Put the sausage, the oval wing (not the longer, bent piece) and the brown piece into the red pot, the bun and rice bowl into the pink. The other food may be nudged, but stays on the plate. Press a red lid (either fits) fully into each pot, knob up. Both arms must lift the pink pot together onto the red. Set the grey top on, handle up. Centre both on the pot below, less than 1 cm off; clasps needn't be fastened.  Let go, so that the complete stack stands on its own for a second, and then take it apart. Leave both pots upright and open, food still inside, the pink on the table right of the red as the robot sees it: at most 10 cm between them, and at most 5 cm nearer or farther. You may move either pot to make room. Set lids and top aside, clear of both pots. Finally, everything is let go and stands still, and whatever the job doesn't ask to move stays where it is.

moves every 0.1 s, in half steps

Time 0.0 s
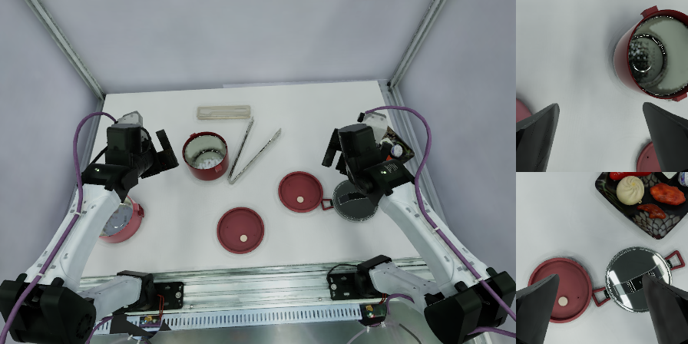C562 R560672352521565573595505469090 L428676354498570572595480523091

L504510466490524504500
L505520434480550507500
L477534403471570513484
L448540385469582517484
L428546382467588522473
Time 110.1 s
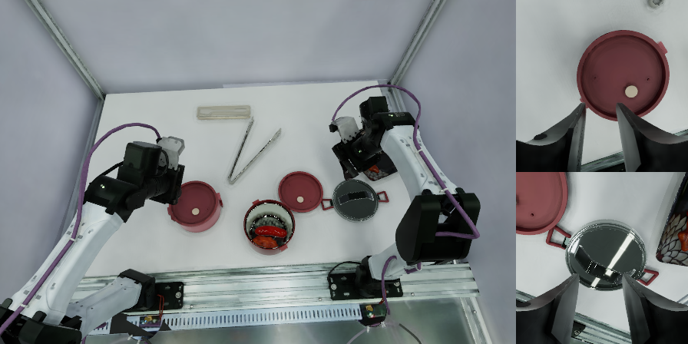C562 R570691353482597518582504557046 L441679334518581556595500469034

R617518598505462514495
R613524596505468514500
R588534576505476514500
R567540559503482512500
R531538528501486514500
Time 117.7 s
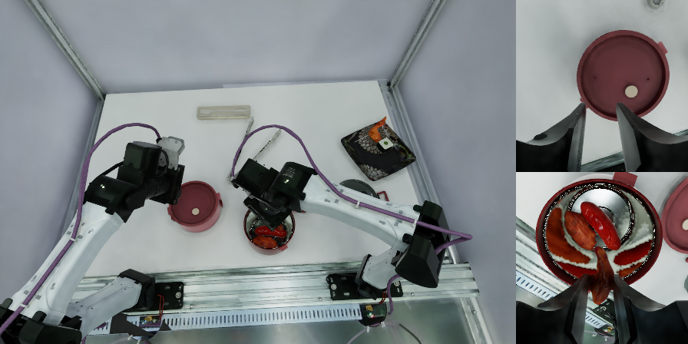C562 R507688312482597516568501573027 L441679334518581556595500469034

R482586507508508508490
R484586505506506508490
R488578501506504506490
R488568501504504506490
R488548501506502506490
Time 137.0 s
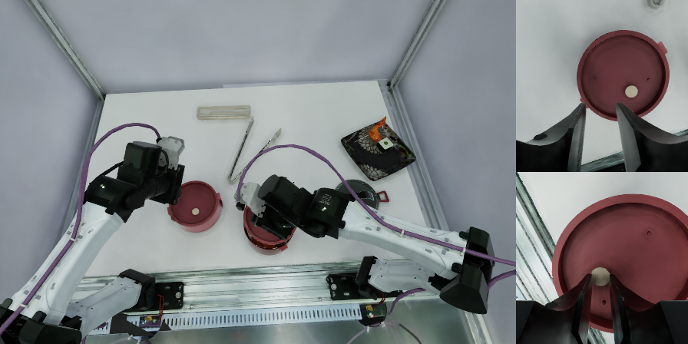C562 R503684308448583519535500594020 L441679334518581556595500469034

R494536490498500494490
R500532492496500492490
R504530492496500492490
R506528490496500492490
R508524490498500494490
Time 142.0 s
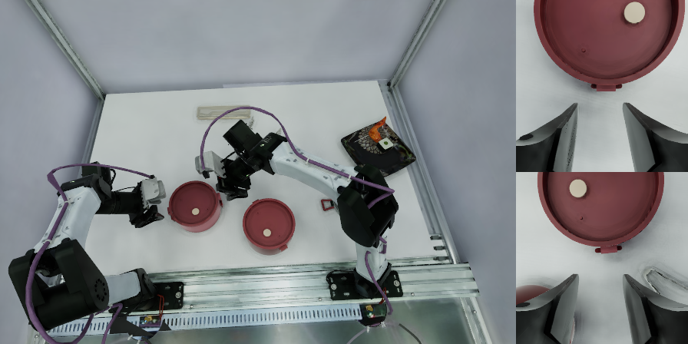C562 R473694338433572483479503598049 L428700327568569524531503405048

R472530509501476526500 L519488489495500486500
R484520497499482520500 L519488489495500486500
R488502493497488516500 L516488491495500488500
R490486496497492514500 L510490494496500490500
R490480496497494514500 L506494498
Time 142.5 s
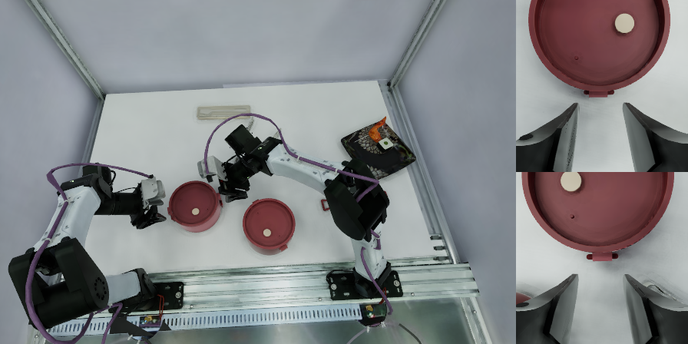C562 R471701339431569479473502596049 L430698325573565522530499405048

R492478496497494512500 L502496500
R494480496496494510500
R494478496496496510500
R494480496498496510500
R496482496498498506500
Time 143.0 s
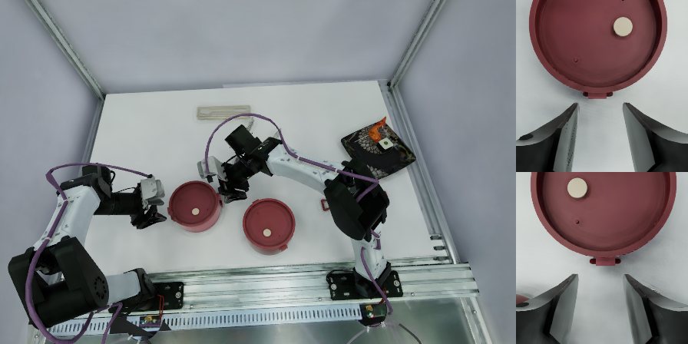C562 R470700337429567476470503595049 L430698325573564522530498405048

R498484500
R500488502
R500488502
R500490502
R500490502
R500490502
R500490502
R500490502
R500490502
R498490502
R500492502
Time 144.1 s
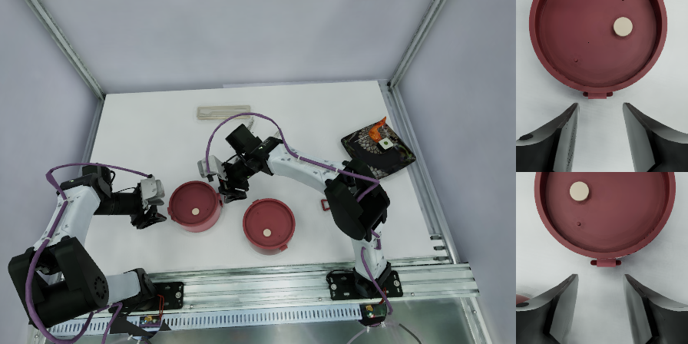C562 R470699337428565475470503595049 L430698325573564522530498405048

R500492502
R500496500
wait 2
R502504500
R502504500
R486516503502500500500 L504514510504500502500
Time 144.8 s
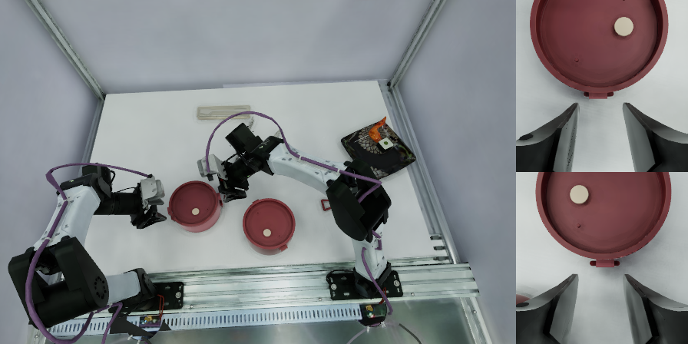C562 R470698337428565476470502595049 L430698326573564523530499405048

R472526507504500502500 L509530518506498504500
R472538507502500502500 L513540513502500502500
R474552505 L518552495
R480558499498500496500 L515546485490500498500
R486564495494500494500 L513540481486498497500
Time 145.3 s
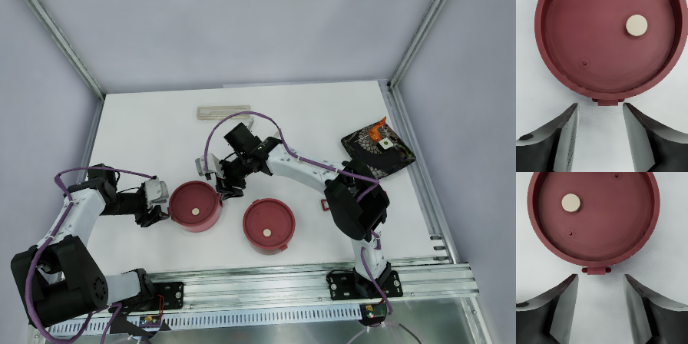C562 R467698339426563478470498595049 L431702328572564526531504405048

R492560494494502492500 L511530483488498497500
R496554496494502492500 L511526483488500497500
R496550496494502492500 L511524479488500497500
R496550494494500492500 L511522479488500497500
R496550494494500492500 L511522479488500497500
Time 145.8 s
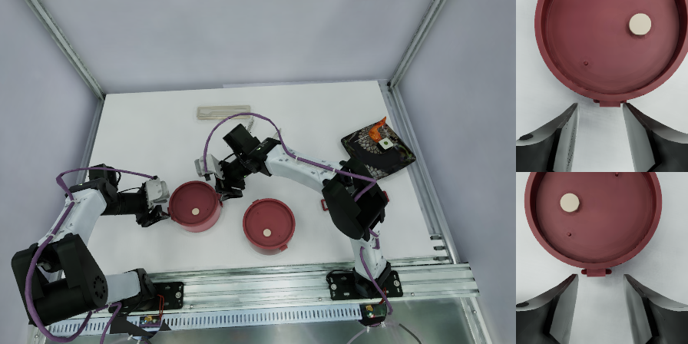C562 R467699339426563477470499595049 L431703329572564526531504405048

R496550494494500492500 L511522479488500497500
R498544494496502494500 L509518480488500497500
R498526496 L505512488492500500500
R500510498 L500506496
hold
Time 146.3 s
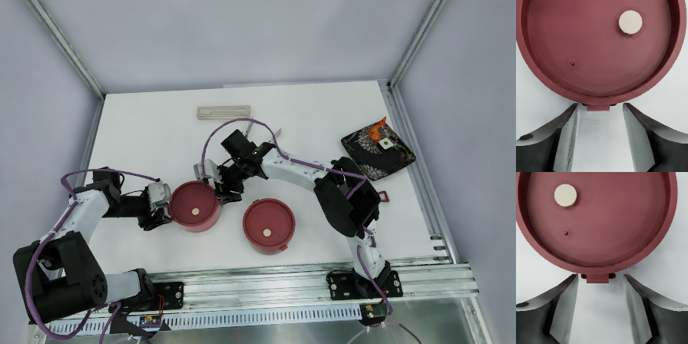C562 R466705338428565477471501596049 L432705326573565523531499405048

hold
R504502498
R504500498
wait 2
R502496500
R500496500
R500496500
R500496500
R500496500
R500496500
R500496500
R500496500
R500496500
R500496500
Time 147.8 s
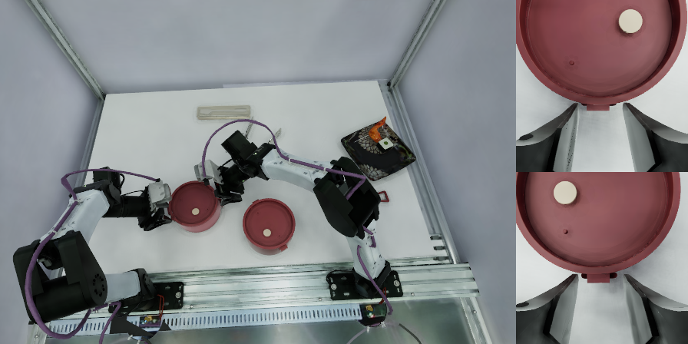C562 R467706338428565477471502596049 L432705326573565523531498405048

R500496500500498500460 L500498500500500500460
R500496500500498500460 L500498500500500500460
R500496500500498500462 L500498500500500500465
R500496502500500500480 L500500498500500500481
R500496502500500500480 L500500498500500500480
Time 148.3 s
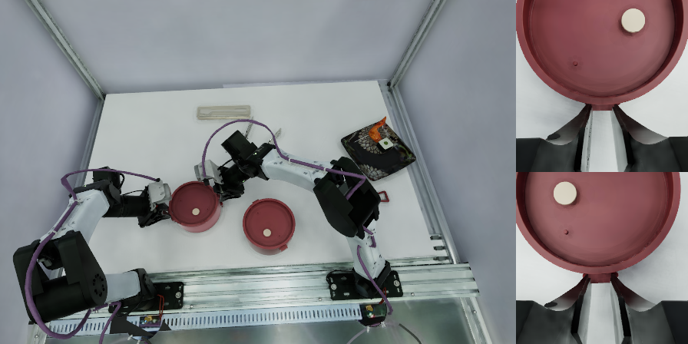C562 R467706338428565476471502596021 L432705327572565523531499405021

R500496502500500500480 L500500498500500500480
R500496502
R500496502
R500496502
R500496502
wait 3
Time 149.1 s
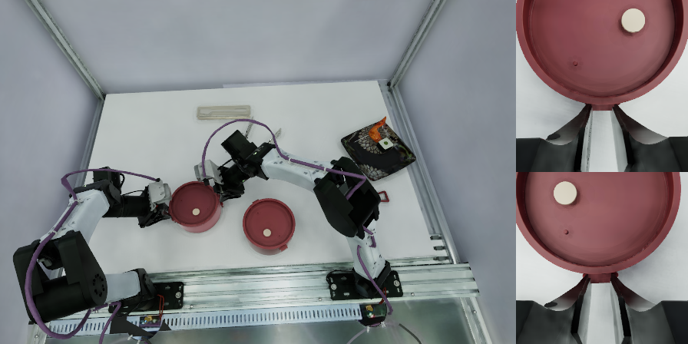C562 R467706338428566476470503595021 L432705326573565523531499405021

hold
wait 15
R508480490496500496490 L505474484492500498490
R521462479491498490490 L510450468482498495490
R525424479491498490490 L511412475482496495490
R527394483492498492490 L513380489486496495490
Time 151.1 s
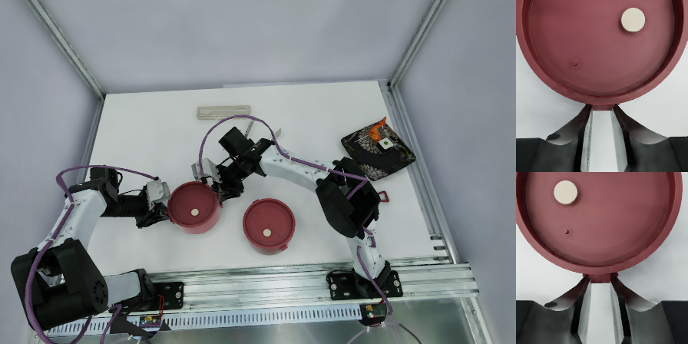C562 R467700336430566473468505595021 L432700324572566521532496405021

R537374488496500494490 L520364505492492496490
R551366486496500496490 L529362513494490496490
R569374485496498496490 L549370520496488496490
R579380484496496498490 L559376529498484496490
R597396485496494500490 L581394532500484494490
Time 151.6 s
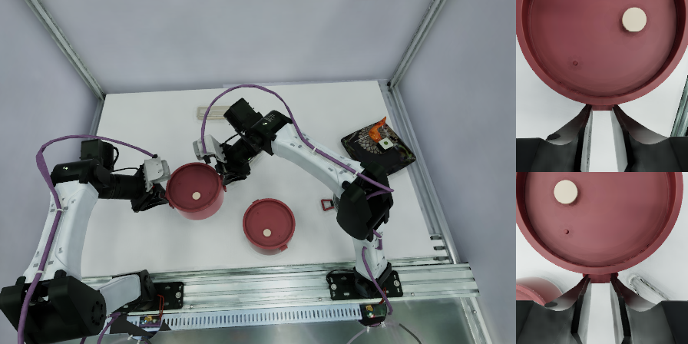C562 R474677340430567476469502595021 L439677328570567523532499405021

R607410483496492502490 L595406533502484494490
R619430482496492504490 L610424533502486492490
R623444484496492506490 L618436538504486492490
R622460494500494508490 L626450536506490492490
R616474504501496512490 L633462533506494490490
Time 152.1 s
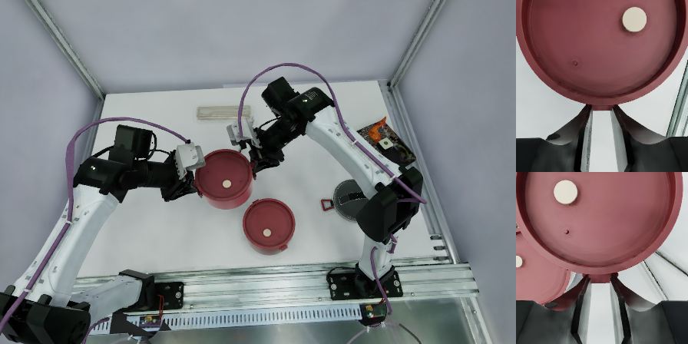C562 R496666343431569478469499595021 L461667331571566526533502405021

R600504501497498512490 L613496520502498492490
R582528498494502510490 L596524509496502494490
R551540488490500507490 L560538497492502496490
R529544481488500505490 L534544492490502496490
R511528485492500506490 L518528495494502498490
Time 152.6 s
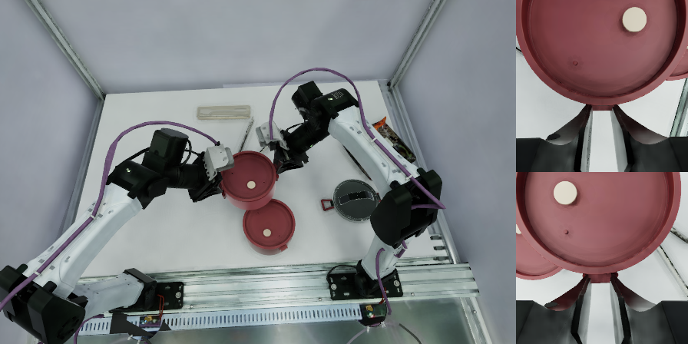C562 R509672343430568477469501595021 L474672331571566525533500405021

R507512486494500508490 L512514497
R507500488496500508490 L512502499
R507496488496500506490 L512500499
R507496488494500506490 L512502499
R507498486494502506490 L512502497
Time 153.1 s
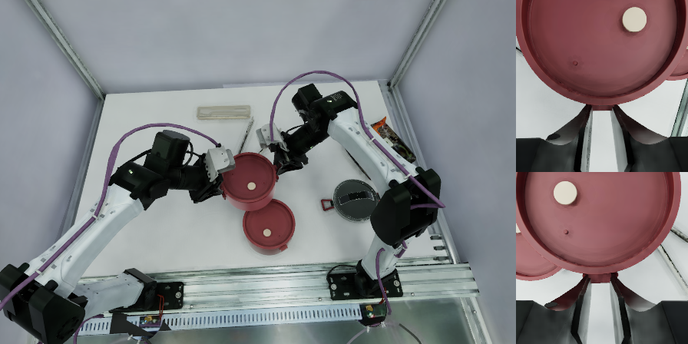C562 R509673344430567477469500595021 L475673331571566525533500406021

R505498486494502506490 L510502496
R503498486494500504490 L508500498
R498494492 L504500500
R496496494
R496496492
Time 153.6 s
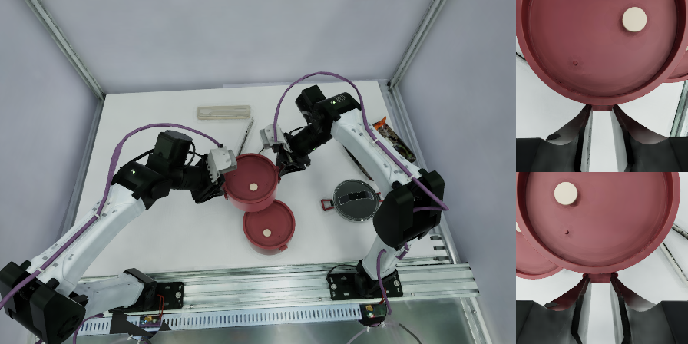C562 R510673343429566477470501595021 L476673331572566524532499405021

R494496494
R494496494
R494496496
R492496496
R492496498
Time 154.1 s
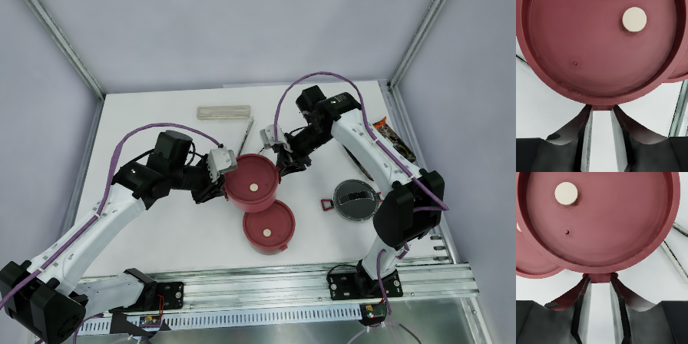C562 R510673342429566476470502595021 L476673331572566523531499405021

R492496500
R494498502
R496498502
R494500504
R494500504
R507502482 L507500488500492500490
R518502461502500504490 L513500475500486502490
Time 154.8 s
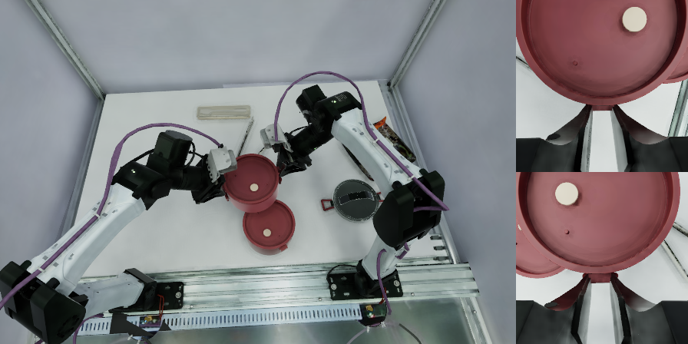C562 R511673342429566476470502595021 L476674330572566523531498405021

R535506432 L527502449502484500490
R548500410 L539496434504484500490
R551496408506502502490 L550492426506490496490
R548500412506500502490 L554494429508494494490
R540514430 L543510440504496496490
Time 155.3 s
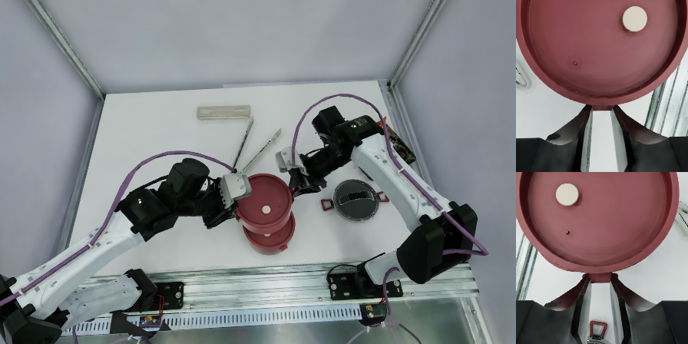C562 R519673326428565476470501595021 L485674314572565523531499405021

R531528443 L535522448502498498490
R520532465 L520524469
R511530481498502500490 L509524484500498500490
R504520492 L502512498
R500514496 L500504502
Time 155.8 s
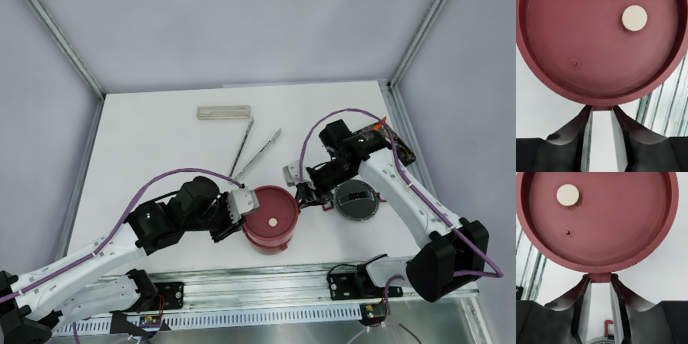C562 R522676320429566475469502595021 L488678309572565522531499405021

R500510496
R502510496
R502510496
R502510496
R502508496
R502504498 L502496502
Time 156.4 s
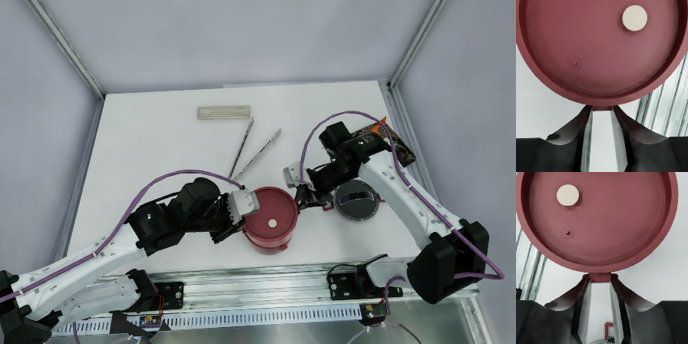C562 R522677320428565476470502595021 L488679308572566522531499405021

L502494504
L502494504
R502504500 L502496504
R504504500 L502496504
R504504500 L502494504
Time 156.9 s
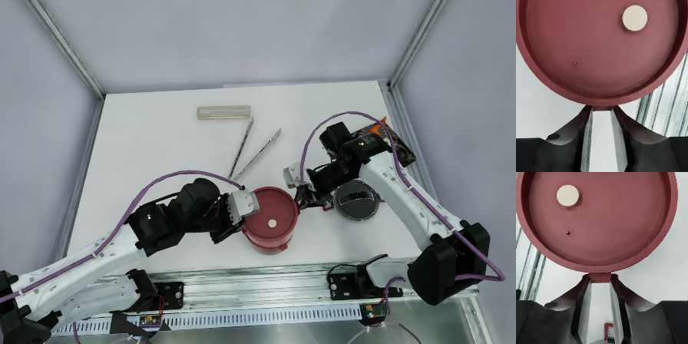C562 R522677320427565476470501595021 L488679308571566523531500405021

R504502498 L502494504
R502502498 L502494504
R502502498 L502494504
R502502498 L502494504
R504502500 L502494504
R504502500 L502494502
R504502500 L502494502
L502496502
L502496502
L502496502
L502496500
L502496502
R502502498500500498530 L502496500500500498530
R502502498500500498530 L502496502500500498530
R502502498500498498528 L502496500500500500528
R504504502 L498504498
R506506504506496496500 L496508496496500506500
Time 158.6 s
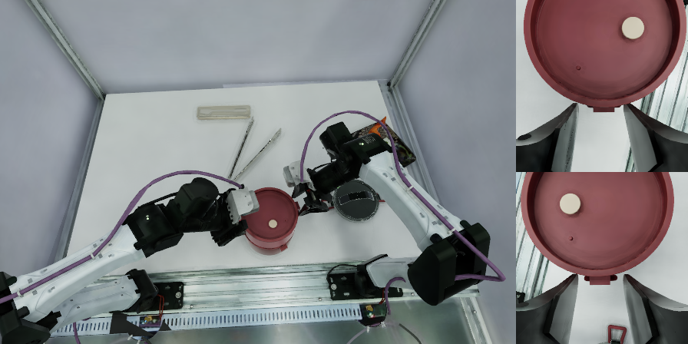C562 R522677319426563476471503596049 L488677309573564524531501405050

R504506504506496496500 L496508496496500506500
R506506504506496496500 L496508496496500504500
R510506493500496496500 L489516489494500510500
R515508479494494494500 L481520485489502511500
R523482483494494494500 L471498485489498513500
R526458491496496496500 L463474486491494512500
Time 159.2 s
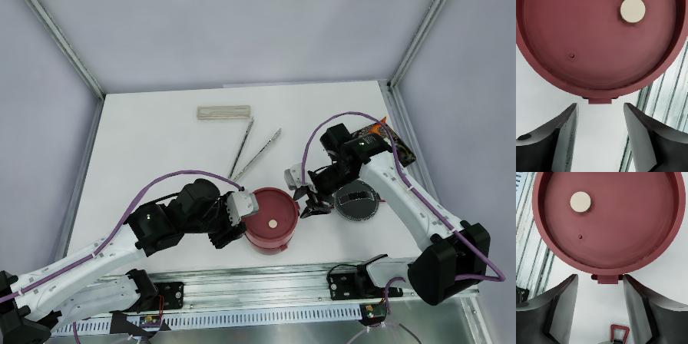C562 R523675318428564473468504595049 L486680307569569521531498405050

R535440512508496496500 L450438498496480510500
R545440524516496497500 L435416509498464508500
R572482538517500489500 L408412530500440508500
R598520551515506481500 L388418543500424508500
R625568554510512468500 L379440552496418510500
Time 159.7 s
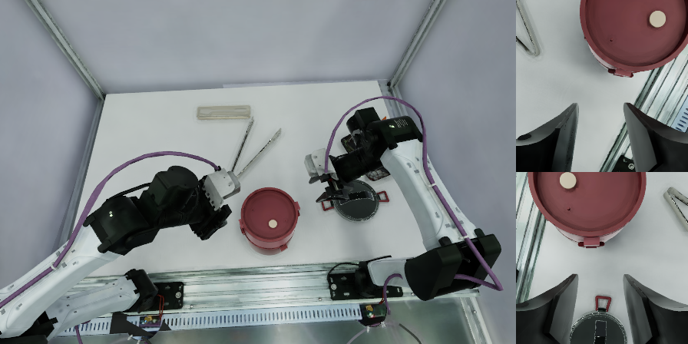C562 R534667326427567486473492596049 L475662312561569540555499417050

R638594553506512462500 L379456556494420510500
R642612551500512458500 L395474553494434508500
R641620555496510458500 L410486548496448506500
R633616555496508462500 L434504533496466504500
R626610548498508466500 L453512520496480504500
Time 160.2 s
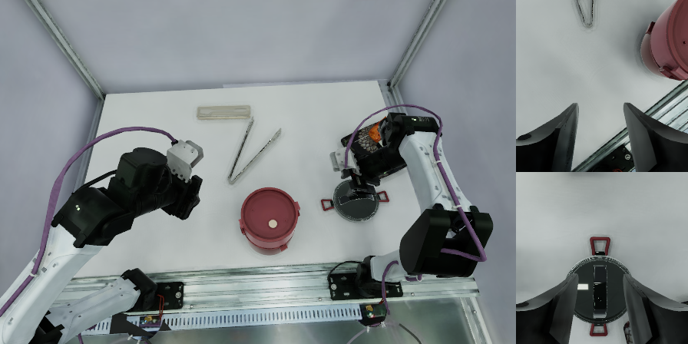C562 R559683336439579494485496599049 L458657321541571557582499442050

R604598533497506474500 L474510509498490504500
R587586524497504480500 L486510501
R559572513495502486500 L492508498
R540562502493500490500 L492508498
R522546495492498492500 L494508498
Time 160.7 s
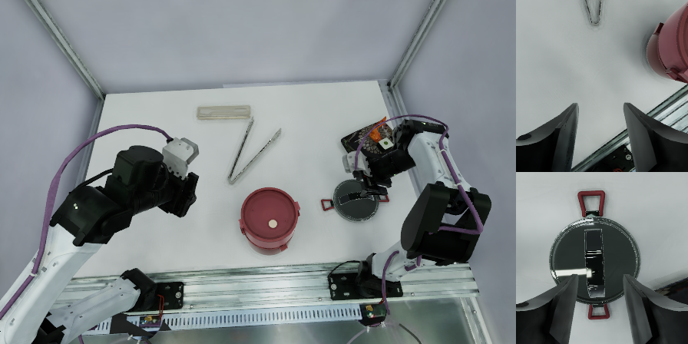C562 R572695341445583496491498600049 L456657322539571558583499445050

R514532493494496494500 L494508498
R512524493494498494500 L494508498
R510522491492498494500 L494508498
R508522490492498494500 L494506498
R508522490492498494500 L496506498
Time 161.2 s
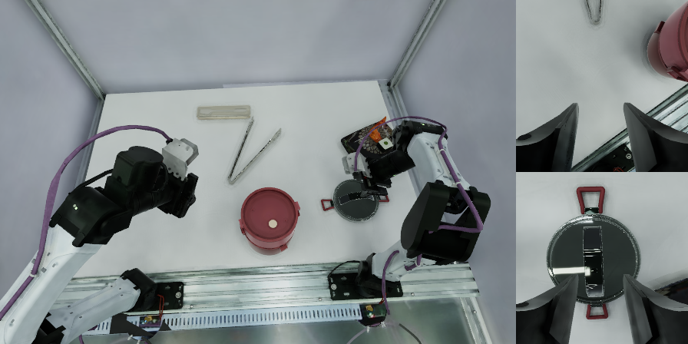C562 R572696341446584496489498599049 L456658322539572558583499445050

R508520490492500496500 L498506500
R506514494494500498500 L498504500
R504506496
hold
hold
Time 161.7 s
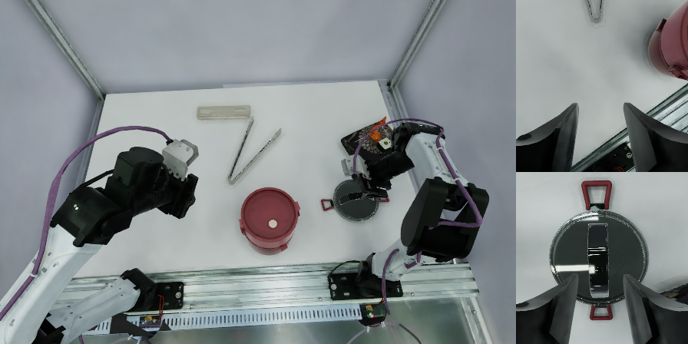C562 R573698340448585493489501599049 L455658322538572558584500445050

hold
R502520506504498500500
R507540512506496498500
R506552506504496500500
R506552504502496500500
R504536502
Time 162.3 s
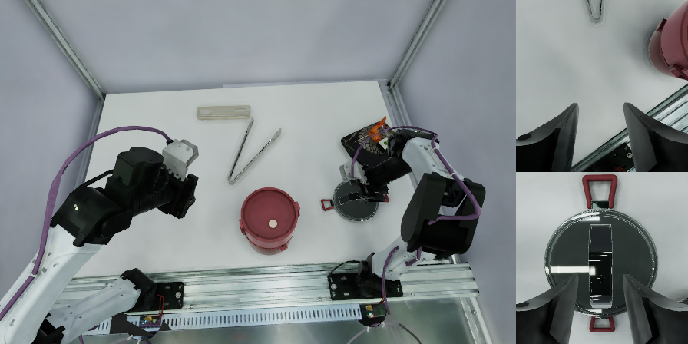C562 R573706339447585492487502599049 L455658322538572558583500445050

R502522504502498500500
R502510506
R502504506
hold
hold
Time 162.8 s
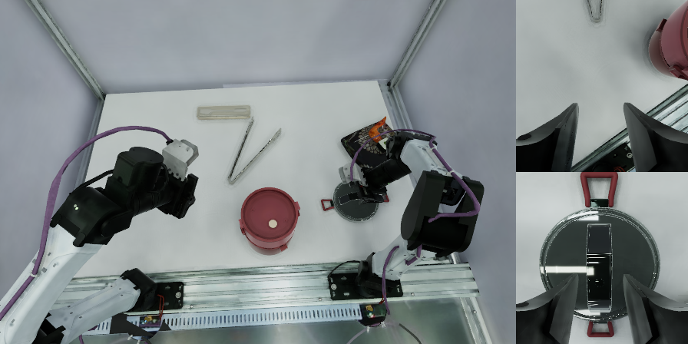C562 R574708339448585492487501599049 L455658322538572558583500445050

hold
R500500500500500500460
R500500500500500500460
R500500500500500500462
R500500500500500500476
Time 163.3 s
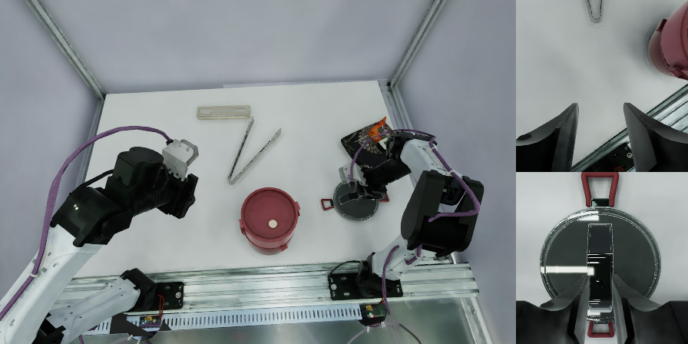C562 R574708339448585492486501599024 L455658322538572558583500445050

R500500500500500500476
R500500500500500500476
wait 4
R493470480490502502490
R488440459480504505490
R485396471484510505490
R486356493494518504490
R474324499512530503490
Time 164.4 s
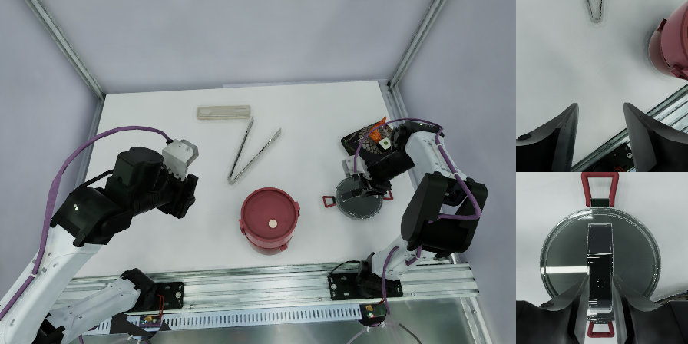C562 R574697339447585491489504599024 L455658322538572558583500445050

R460306490524542505490
R436306463524550509490
R416310452521554515490
R387338446509548520490
R370360448499542522490
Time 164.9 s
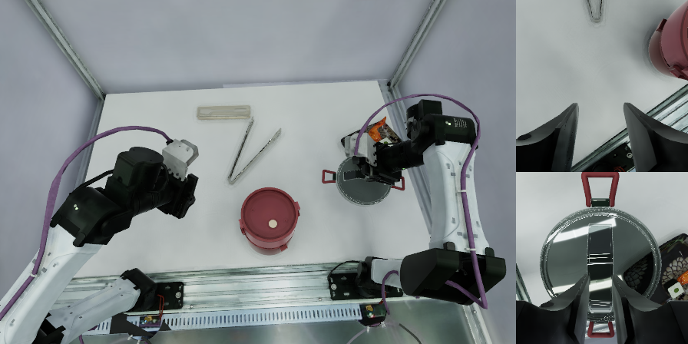C562 R564664335450584519513486598024 L455658322538572558583500445050

R363396443485536519490
R365422441477532515490
R374444448476534507490
R384452460478536499490
R379452472488538499490
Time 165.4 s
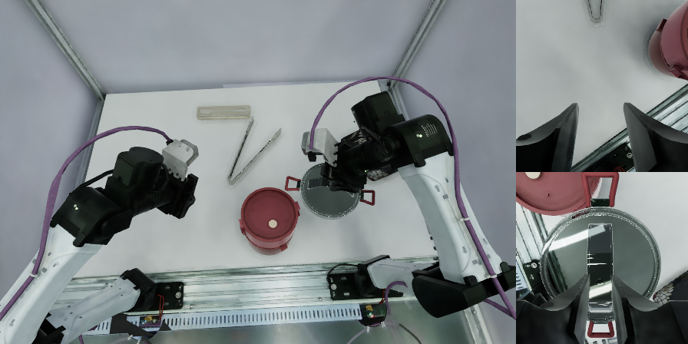C562 R537652323449585511520499598024 L455658322538572558583500445050

R371454486496538502490
R359464481504532508490
R349466477511526515490
R373494476511518515490
R399516477509514512490
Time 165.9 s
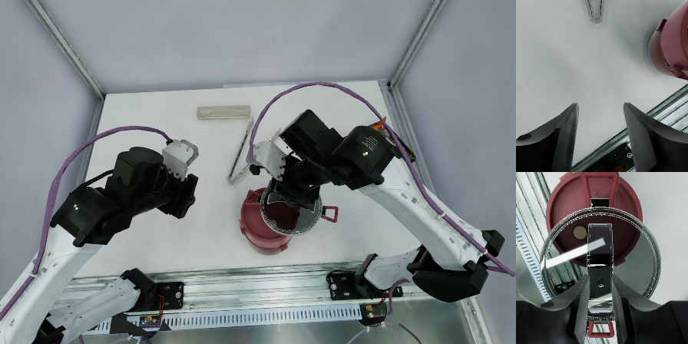C562 R513652314453588510524502597024 L455658322538572558583500445050

R440524495507514510490
R468526502506514508490
R478502509509510512490
R479486511511508515490
R478472509513506517490
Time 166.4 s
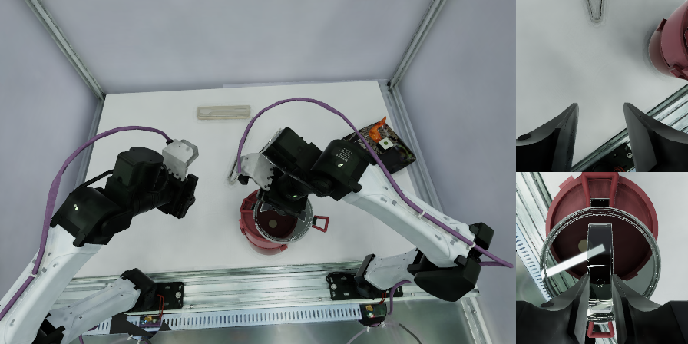C562 R510660312457590510529503596024 L455658322538572558583500445050

R480470507513504517490
R482470505511502517490
R482470505511502517490
R486472505509502514490
R488480503507502510490
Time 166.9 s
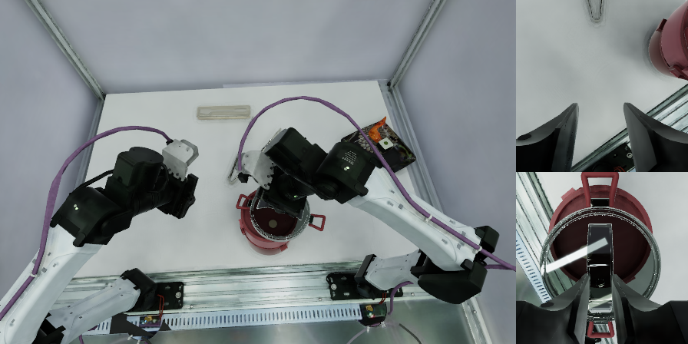C562 R509657313452587514530501595024 L455658322538572558583500445050

R492490504504502506490
R494496504
hold
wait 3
R482510507502500502490
R461518514
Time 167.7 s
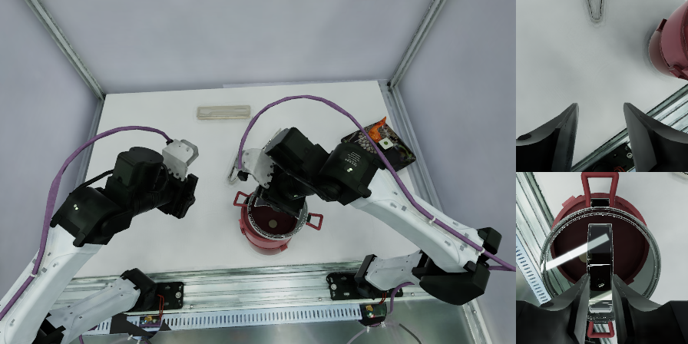C562 R507656313450585516531500595024 L455658322538572558583500445050

R463532512
R476550507498500496490
R490550504496500494490
R498538502496500494490
R496520502
